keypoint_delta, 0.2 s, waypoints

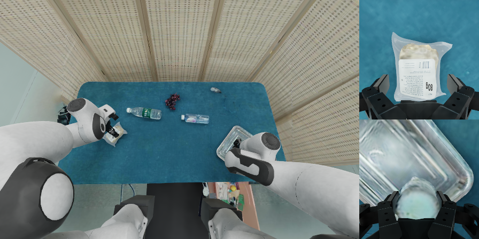R 346 826 123, 0 100 1, 12 1 -99, 54. L -386 813 255, 0 100 0, 77 0 -64, 85. Camera 891, 2 93 38, 100 -2 0

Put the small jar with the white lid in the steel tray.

R499536499504501459494500539 L499501500502499500502500500
